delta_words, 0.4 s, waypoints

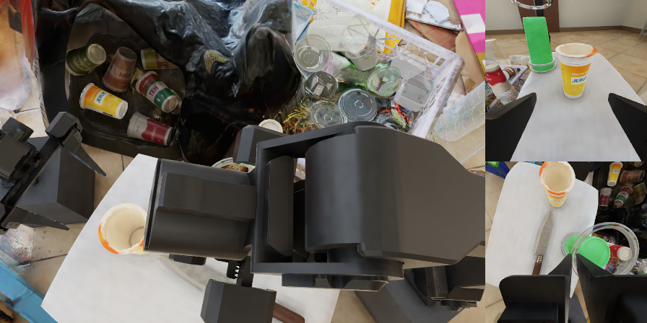R -3 411 78, -28 94 17, 18 -12 98, 4. L -226 515 139, 85 31 -43, -46 1 -89, 86. Camera 860, 2 93 36, 100 -2 0

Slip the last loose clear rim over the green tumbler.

R down 29 tipnear 3 tipright 5 close 4 L right 0
